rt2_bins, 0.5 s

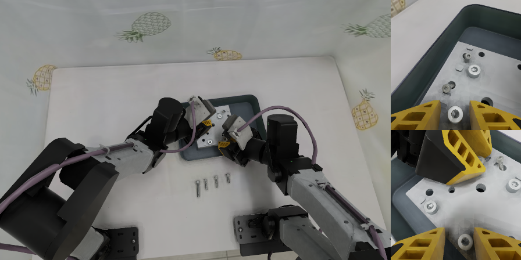R 244 -127 57, 47 60 -64, 76 -65 -4, 24. L 317 -75 54, 42 -74 -52, -87 -49 0, 24. Camera 77 2 702, 30 -7 -95, -9 -99 4

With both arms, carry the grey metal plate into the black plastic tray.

0 124 125 144 129 111 125 190 125 133 146 126 120 128 189
